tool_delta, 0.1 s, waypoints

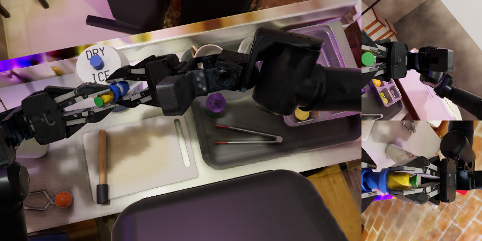R -117 529 182, -94 35 -4, -23 -54 81, 31. L -131 484 148, 94 7 33, 24 54 -81, 22. Camera 821, 0 98 22, 100 0 0

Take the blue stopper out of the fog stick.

R500500500501499500483 L508501495499500500483
